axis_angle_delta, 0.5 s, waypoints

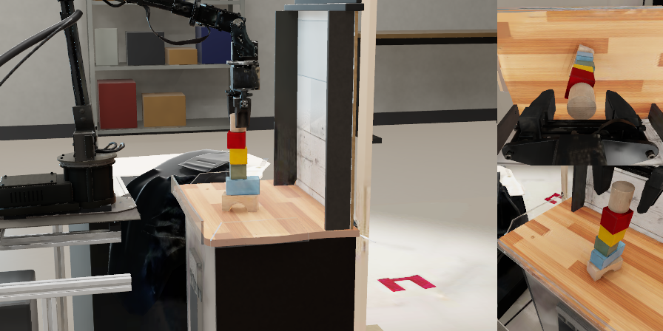R 264 -34 168, 1 -1 -100, 4 100 -1, 56. Camera -47 -1340 357, 24 95 -20, 97 -24 -1

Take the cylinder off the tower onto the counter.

position: -0.1 0.0 -0.7; rotation: 0.40 0.91 0.05 0.1; gripper: 0.0
